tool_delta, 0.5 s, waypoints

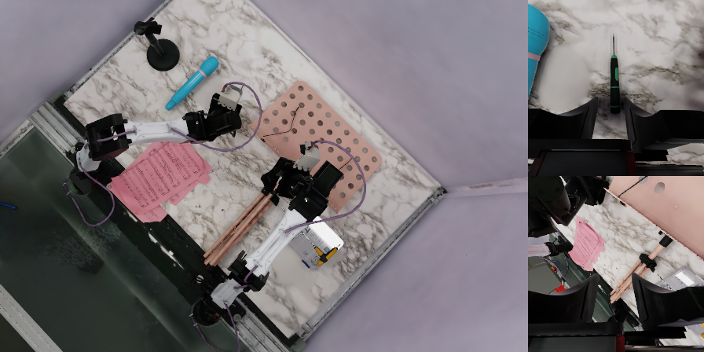R 17 1192 85, -43 74 52, 81 57 -15, 57. L -135 1388 329, 31 68 66, 90 3 -44, 44. Camera 1408, -1 100 8, 100 1 0

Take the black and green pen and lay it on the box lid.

R500498498500500499501 L494504510499501496456
